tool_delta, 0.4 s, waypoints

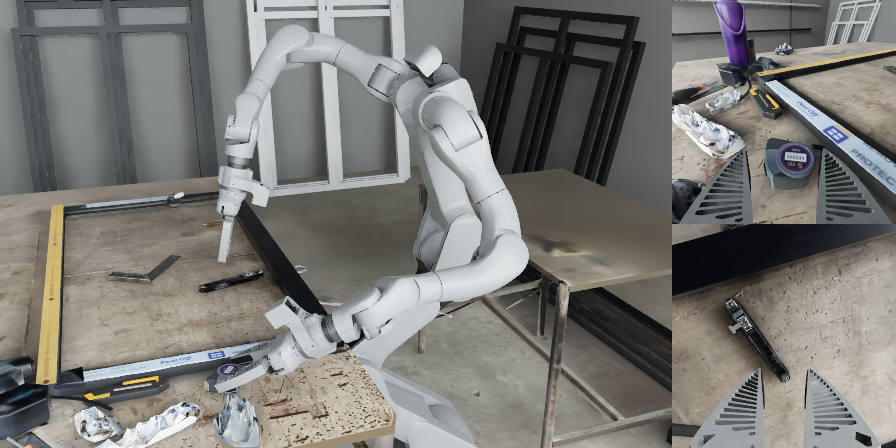R -301 723 1748, -18 97 -15, 6 -14 -99, 57. L -220 790 1262, -86 49 14, 16 1 99, 93. Base. Camera 832, 0 34 94, 100 0 0

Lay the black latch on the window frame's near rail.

R515470519501497447501 L519479356524501487501 B500500500
